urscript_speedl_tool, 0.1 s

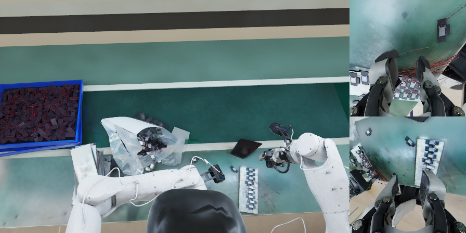R 365 1044 376, -40 90 18, 90 43 -12, 34. L 112 1171 276, 20 97 9, 43 0 -90, 25. Camera 1224, 1 88 48, 100 -1 0

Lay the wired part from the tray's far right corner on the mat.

speedl(in_tool([0.000, 0.000, 0.000, 0.00, 0.00, 0.00]), a=5) # right
rq_move(184) # right
speedl(in_tool([-0.100, -0.141, -0.019, -0.02, -0.01, 0.25]), a=5) # left
rq_move(204) # left
